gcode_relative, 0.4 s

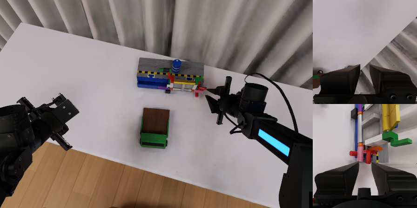R 507 -114 89, 56 58 -59, 69 6 72, 22. L 300 318 199, 71 7 -70, 48 68 56, 16. Camera 149 6 763, 38 7 -92, 20 -98 0

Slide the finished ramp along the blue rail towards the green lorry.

T1 G91 G1 X0.2 Y0.4 Z0.2 A0.0 B-0.4 C-0.2 S22.7
T2 G91 G1 X0.0 Y0.0 Z0.0 A0.0 B0.0 C0.0 S16.5
